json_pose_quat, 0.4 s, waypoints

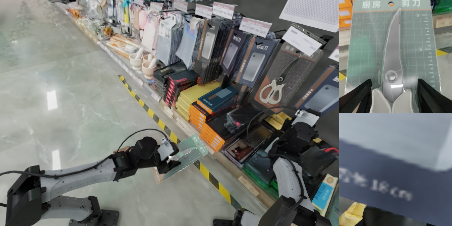R 340 -552 368, 67 -73 11, -74 -65 17, 26. L 216 -25 201, 38 -79 -47, -90 -44 2, 54. Camera -114 -3 821, 70 3 -72, 7 -100 3
{"right": {"position": [0.340, -0.552, 0.368], "rotation": [0.356, 0.633, -0.216, 0.653], "gripper": 0.026}, "left": {"position": [0.216, -0.025, 0.201], "rotation": [0.277, 0.731, -0.449, 0.432], "gripper": 0.054}}

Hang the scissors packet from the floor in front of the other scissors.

{"right": {"position": [0.325, -0.537, 0.368], "rotation": [0.359, 0.621, -0.220, 0.661], "gripper": 0.000}, "left": {"position": [0.226, -0.041, 0.243], "rotation": [0.307, 0.698, -0.430, 0.483], "gripper": 0.050}}
